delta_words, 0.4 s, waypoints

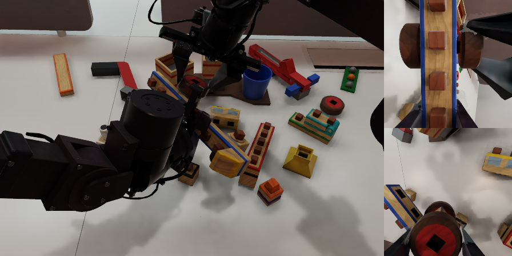R 13 368 445, -34 94 8, 94 34 -4, 52. L 22 394 371, 45 41 79, 36 -90 26, 31. Camera 533, 2 74 68, 100 -2 0

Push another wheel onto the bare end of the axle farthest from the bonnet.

R left 1 down 7 away 1 tipaway 0 close 41 L right 3 up 4 away 3 tipright 1 close 31
